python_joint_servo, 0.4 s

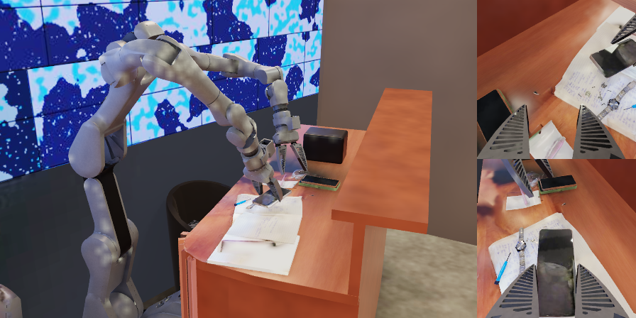R joints 68 -35 -152 -103 87 -8 18, 513 -57 88, 15 50 -85, 96 -30 -1, 74. L joints -6 71 61 -114 -74 61 -8, 540 189 97, 34 -37 -87, -70 -72 3, 96. Camera 966 -1674 837, -31 89 -34, 94 33 0
right.servo_j([1.195, -0.604, -2.659, -1.803, 1.523, -0.147, 0.318])
right.gripper.move(0.074)
left.servo_j([-0.099, 1.247, 1.067, -1.996, -1.290, 1.059, -0.137])
left.gripper.move(0.096)

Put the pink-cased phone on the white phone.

right.servo_j([1.089, -0.492, -2.592, -1.576, 1.334, -0.022, 0.587])
right.gripper.move(0.033)
left.servo_j([-0.147, 1.264, 1.134, -2.067, -1.044, 0.966, -0.427])
left.gripper.move(0.100)
